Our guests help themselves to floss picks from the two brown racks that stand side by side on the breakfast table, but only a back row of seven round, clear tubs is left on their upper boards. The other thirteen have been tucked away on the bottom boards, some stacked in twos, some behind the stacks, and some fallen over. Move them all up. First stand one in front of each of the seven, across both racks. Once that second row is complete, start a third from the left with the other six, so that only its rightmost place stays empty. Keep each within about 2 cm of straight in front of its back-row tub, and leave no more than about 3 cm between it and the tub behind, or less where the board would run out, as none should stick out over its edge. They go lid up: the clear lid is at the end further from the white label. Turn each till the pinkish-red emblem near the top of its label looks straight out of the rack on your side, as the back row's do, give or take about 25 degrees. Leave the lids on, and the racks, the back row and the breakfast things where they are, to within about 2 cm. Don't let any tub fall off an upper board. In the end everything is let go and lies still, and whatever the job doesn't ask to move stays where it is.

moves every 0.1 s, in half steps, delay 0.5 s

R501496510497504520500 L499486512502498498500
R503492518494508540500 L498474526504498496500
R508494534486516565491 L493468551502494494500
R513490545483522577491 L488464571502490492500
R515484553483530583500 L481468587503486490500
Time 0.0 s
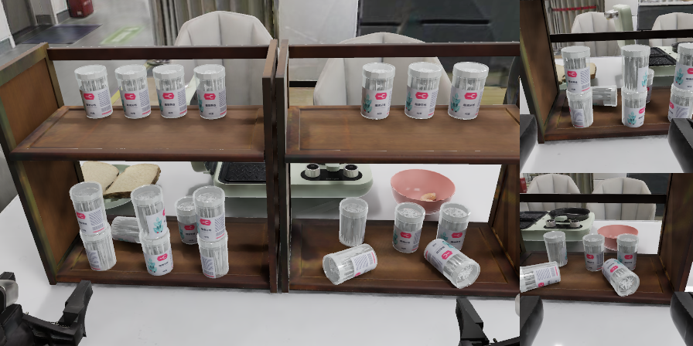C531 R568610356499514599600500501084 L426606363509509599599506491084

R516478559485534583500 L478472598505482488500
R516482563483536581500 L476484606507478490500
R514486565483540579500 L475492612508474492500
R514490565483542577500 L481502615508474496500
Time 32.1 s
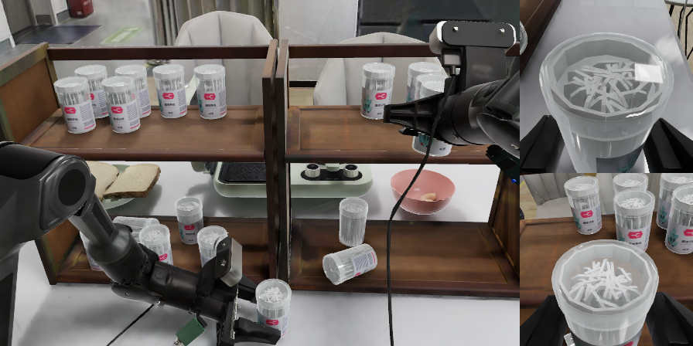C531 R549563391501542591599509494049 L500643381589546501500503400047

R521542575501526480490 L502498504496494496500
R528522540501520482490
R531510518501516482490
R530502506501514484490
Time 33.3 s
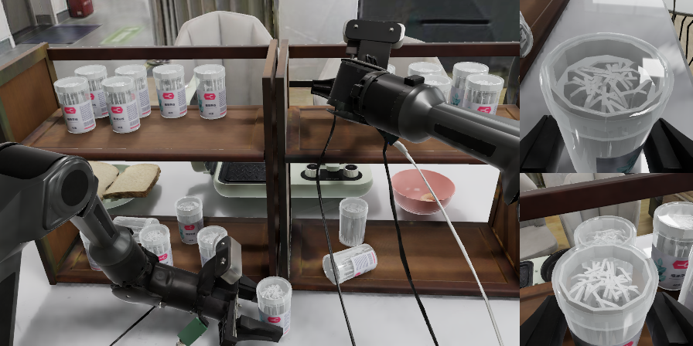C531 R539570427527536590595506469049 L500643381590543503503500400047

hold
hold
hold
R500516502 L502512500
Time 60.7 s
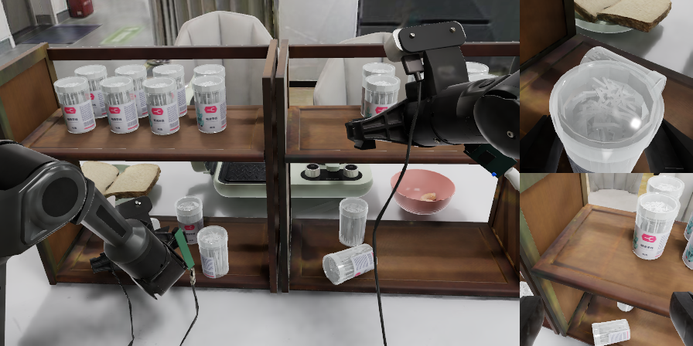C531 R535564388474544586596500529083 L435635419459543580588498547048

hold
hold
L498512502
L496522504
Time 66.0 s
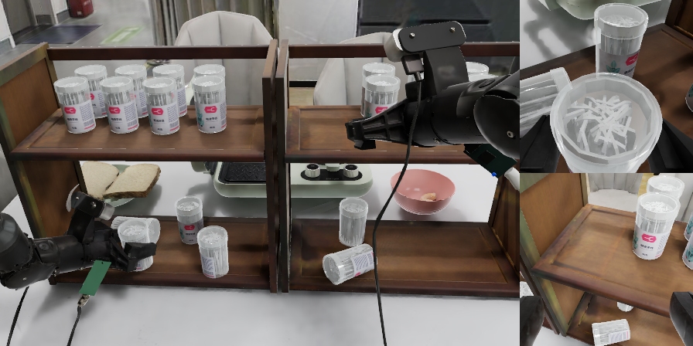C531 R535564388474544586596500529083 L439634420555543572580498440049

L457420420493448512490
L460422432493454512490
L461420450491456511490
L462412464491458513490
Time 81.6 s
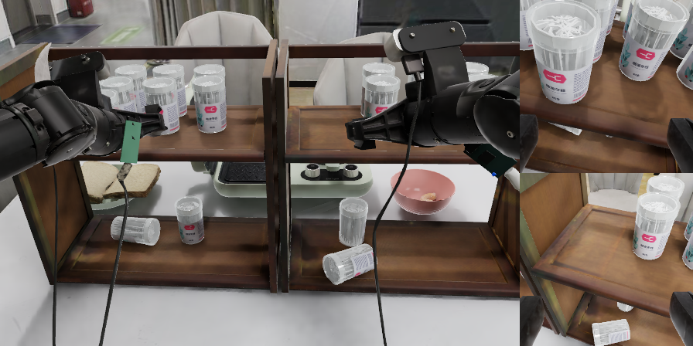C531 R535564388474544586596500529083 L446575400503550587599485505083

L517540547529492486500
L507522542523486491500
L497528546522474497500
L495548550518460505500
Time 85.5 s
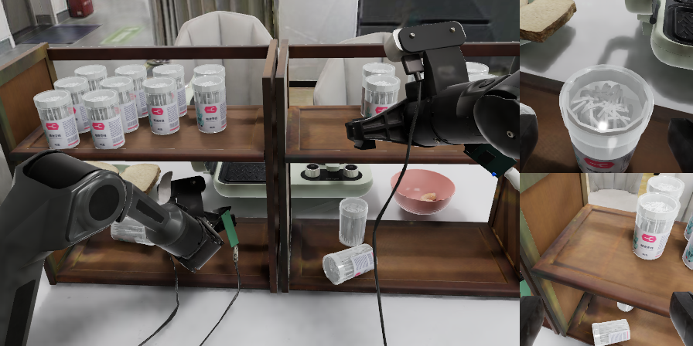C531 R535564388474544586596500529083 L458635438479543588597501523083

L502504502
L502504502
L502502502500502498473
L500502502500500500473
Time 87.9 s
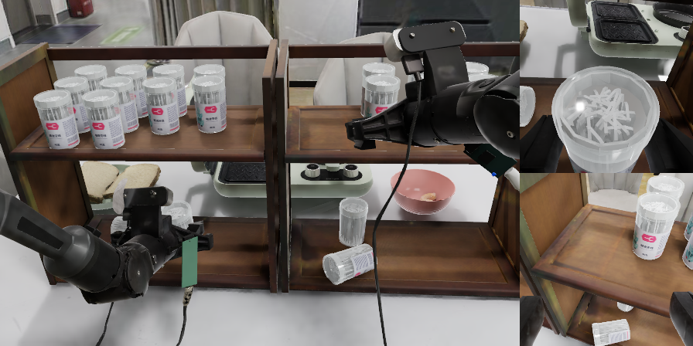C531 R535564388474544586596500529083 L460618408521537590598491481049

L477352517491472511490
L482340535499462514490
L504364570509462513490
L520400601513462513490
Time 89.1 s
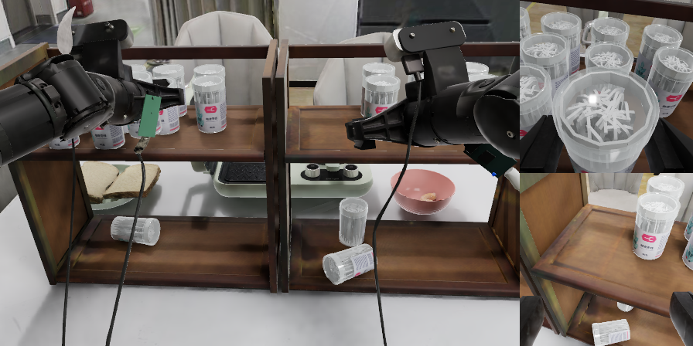C531 R535564388474544586596500529083 L454564408501541591600494501049

L501510512498498508490
L501510512498498508490
L498510508496498506490
L498508504
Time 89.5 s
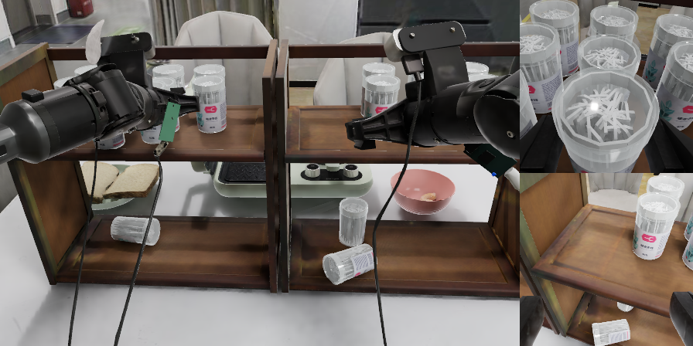C531 R535564388474544586596500529083 L455569415496543590600497506049

L496504500
L496504498
hold
hold
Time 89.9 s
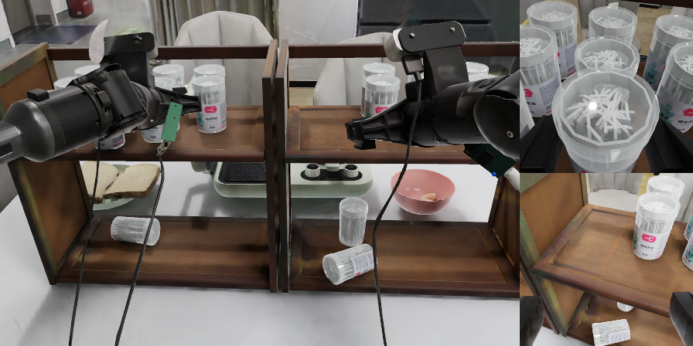C531 R535564388474544586596500529083 L455570416495543590600498506049

hold
hold
hold
L500510500
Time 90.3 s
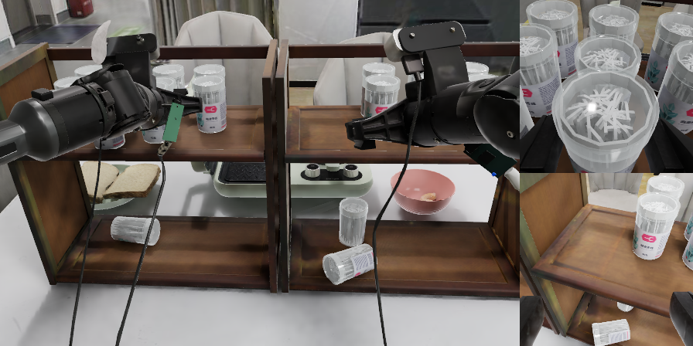C531 R535564388474544586596500529083 L455570416494543590600499507049

L500520502
L500522502
L500520502
L502512502502502500514
L502508502502502500514
L500506502502502502508
L500506502
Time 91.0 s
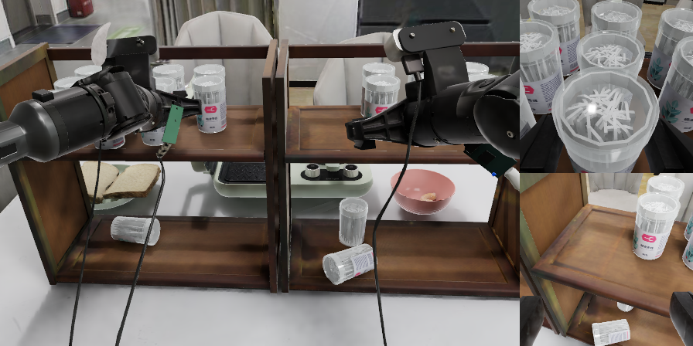C531 R535564388474544586596500529083 L455571416493544590600500508049

L500506500
hold
L495496476498496502500
L489486453496494502500
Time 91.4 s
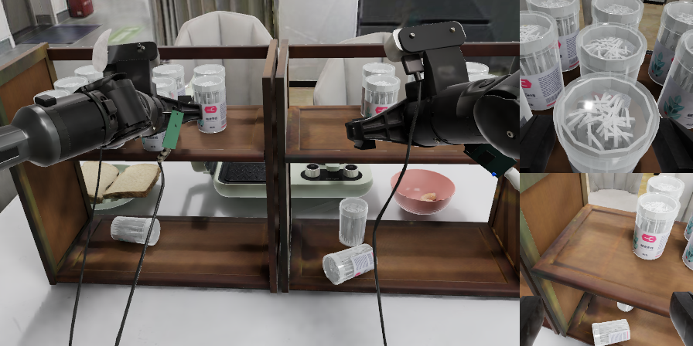C531 R535564388474544586596500529083 L455573416494544590600499507061

L486480433496496508500
L489480422495500514500
L491514420488508537513
L491548420482514559513
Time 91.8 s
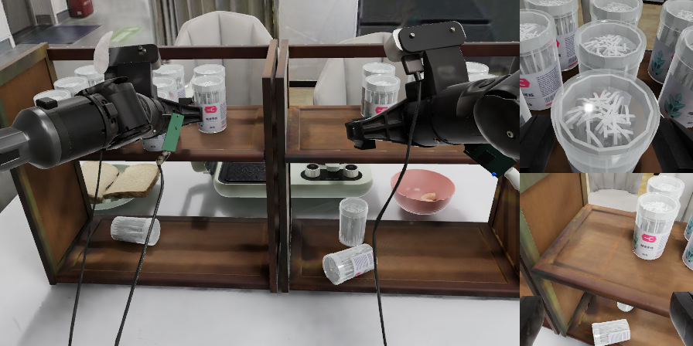C531 R535564388474544586596500529083 L455573416494543590600500507061

L488582437477516578516
L485596453475516586511
L484602471473516590505
L485604479473514592500
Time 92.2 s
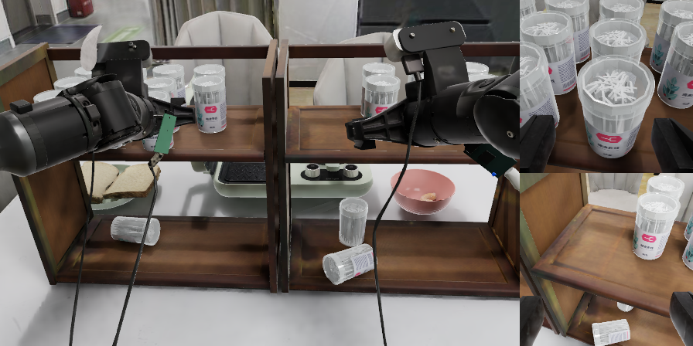C531 R535564388474544586596500529083 L453570408492543590600502508061

L485604489472516594500
L482602495472516596500
L480594505470520596500
L479586511468522596500
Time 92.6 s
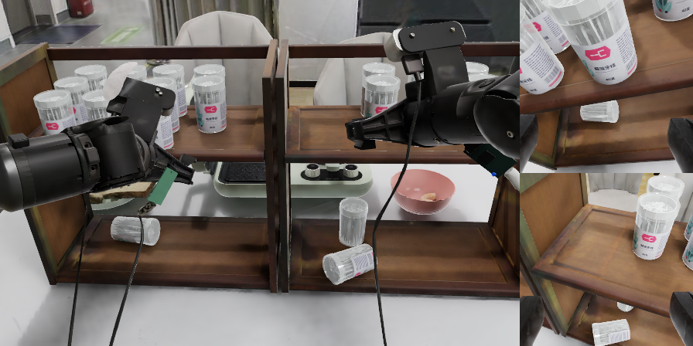C531 R535564388474544586596500529083 L453581396484550585591541493083

L475576520466522594500
L473570526463524592500
L468564534459524591500
L466558538457522589500
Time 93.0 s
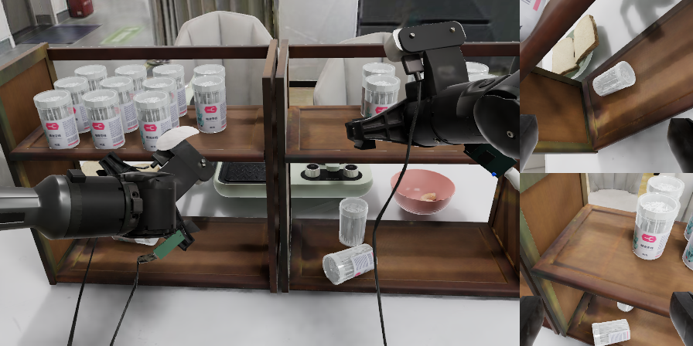C531 R535564388474544586596500529083 L453599395472553580561574472083

L467550546453522585500
L465544550451520583500
L461538554447518579500
L457536555442516576500
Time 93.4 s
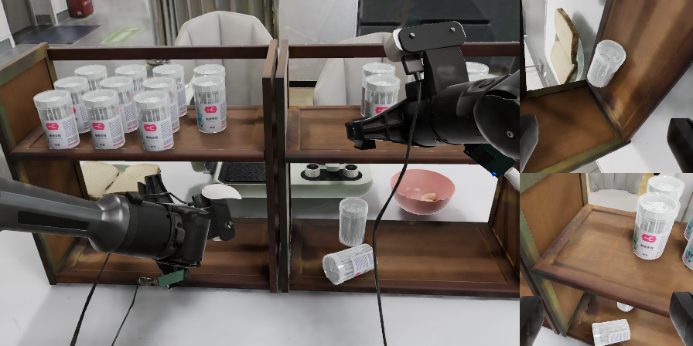C531 R535564388474544586596500529083 L454613398463553576514584448083

L453534557438516572500
L451534557436514568500
L447530557437510556500
L441526558441504544500
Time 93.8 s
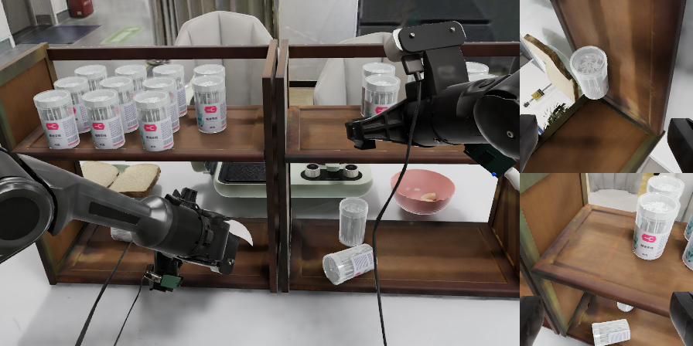C531 R535564388474544586596500529083 L453625408454555569468563429083

L439512546460494526500
L438498534475484514500
L452486509488482507500
L467478492494484506500
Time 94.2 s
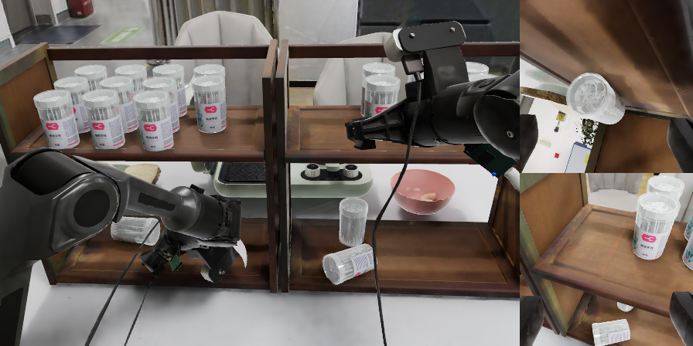C531 R535564388474544586596500529083 L450634421445559559439521423083

L477476479496486506500
L481474477498486506500
L481474477498486506500
L481474477498486506500
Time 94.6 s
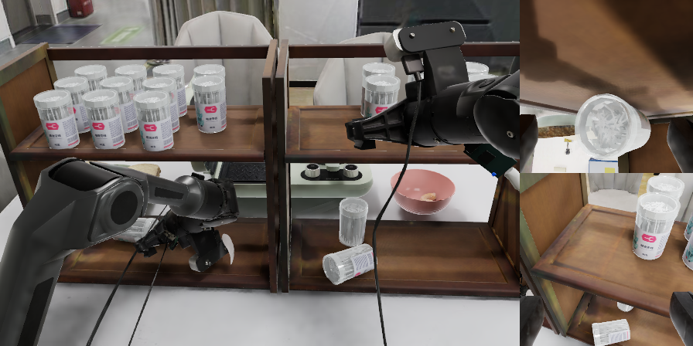C531 R535564388474544586596500529083 L444641432441564549435498424083

L483476481498488506500
L487478487500492504500
L494484492
L498492496
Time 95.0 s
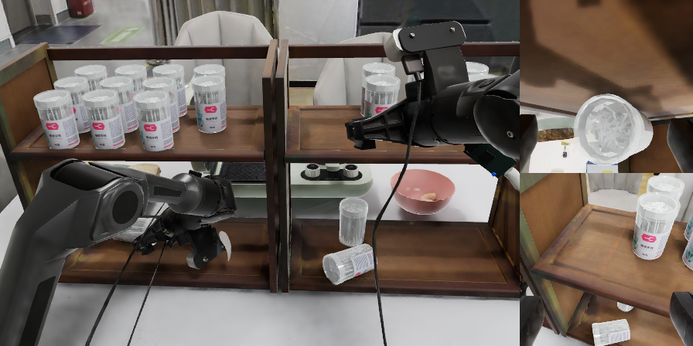C531 R535564388474544586596500529083 L443641433440564547436497423083

hold
hold
hold
hold
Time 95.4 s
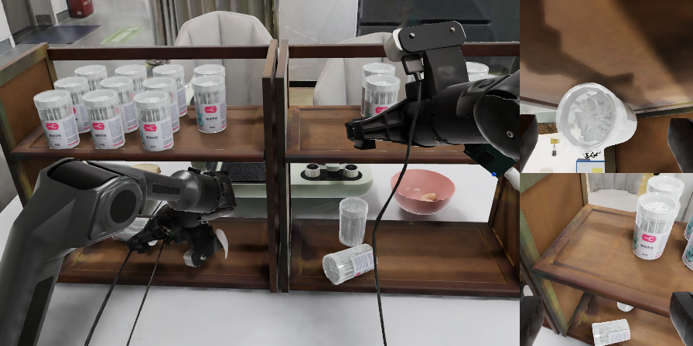C531 R535564388474544586596500529083 L441639431436563544440495420083

R502514498501494482500 L483512521500506500500
R502528498504486464500 L468524542502512500500
R500556494504476440500 L453530547502510500500
R497580490503470424500 L442534542500504502500
R495592488503464418500 L458530527
R497596490501462416500 L477522517
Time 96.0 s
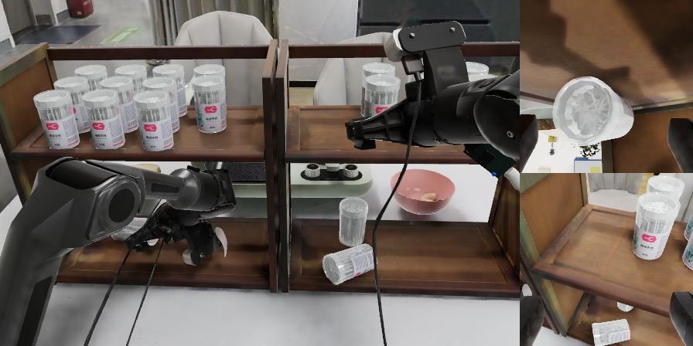C531 R535564388474544586596499529083 L441638431436563544441495420083

R497600490499460416500 L493512512
R496600492499460416500 L501506512
R498600494497458416500 L501504510
R500598498495458418500 L499504510
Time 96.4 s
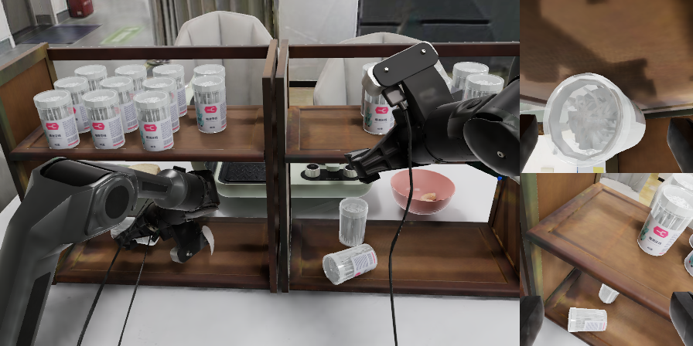C531 R534572386476549584586471542083 L433641436437563545439496420083

R502598504491458418500 L501504510
R504598508489458417500 L500504508
R509598513485458415500 L500502506500502500460
R515596519481460413500 L500500502500502500460
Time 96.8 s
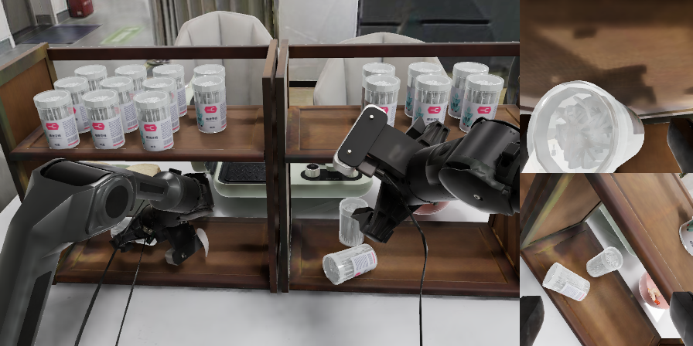C531 R533587385481559579553438558083 L432643437436563544440495420083

R524594525475462411500 L500500500500500500472
R532588532469466412500 L498502498498500500487
R535578548461474412500 L498500498500500500487
R540570558453482415500 L498500498500500500487
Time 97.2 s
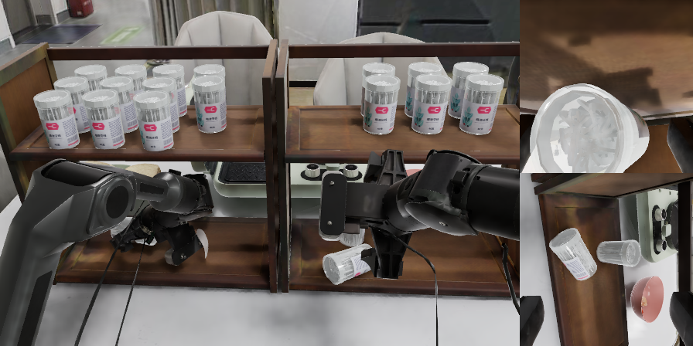C531 R530602386488568572507428569083 L432643438437563545438495421075

R536560566453490425500
R532550566456496433500
R525538553469500450500
R522526539480502463500
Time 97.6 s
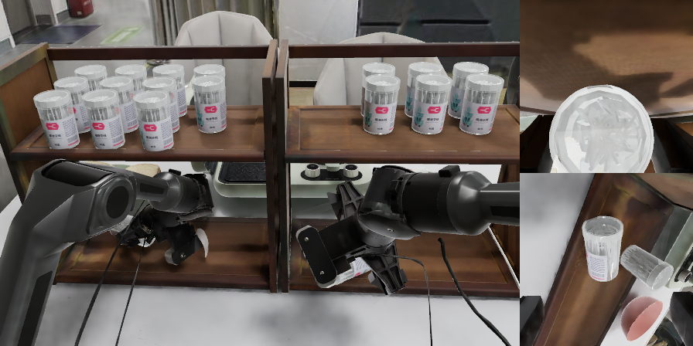C531 R529617390501578563464441573083 L432643438437563546438495422054

R527506510489506477500
R534486494493508482500
R535474484495506486500
R537470482495506486500
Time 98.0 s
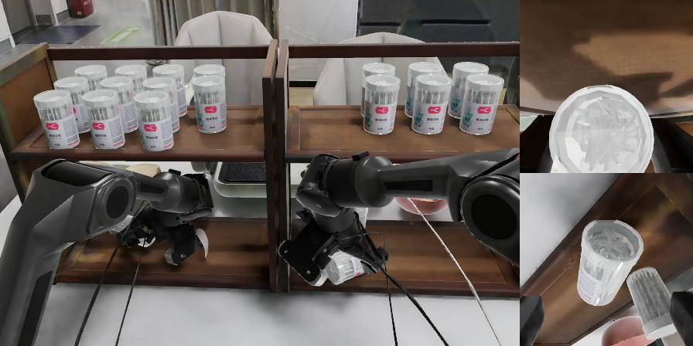C531 R528632406526585546437479575083 L432643438437563546438495422054

R535470480497506486500
R533470480497506488500
R531472482497508488500
R529478482497506490500
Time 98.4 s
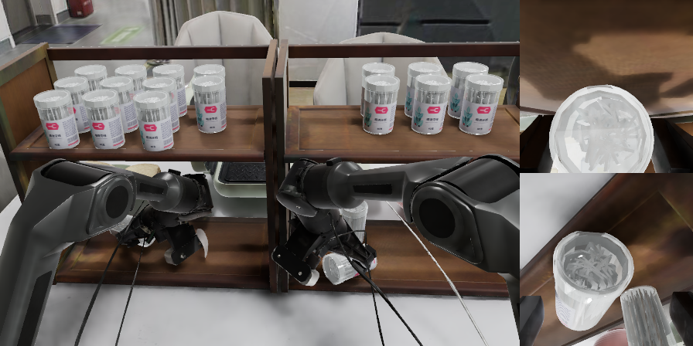C531 R527638412532585542435488575083 L432643438438563546438495422054

R521490487496504492500
R513496491498502494500
R508502494
R504504496
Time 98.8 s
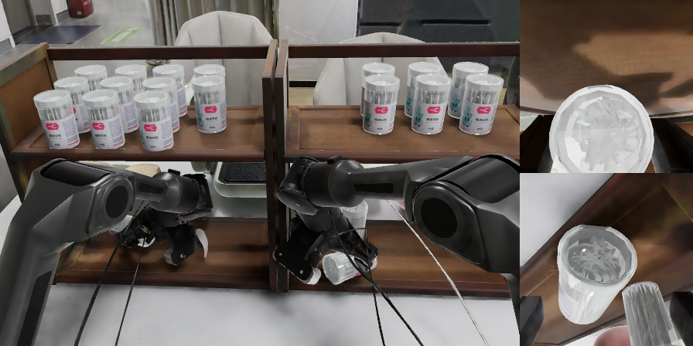C531 R528636411534585541435489575083 L432643438438563546438496422054

hold
hold
hold
hold
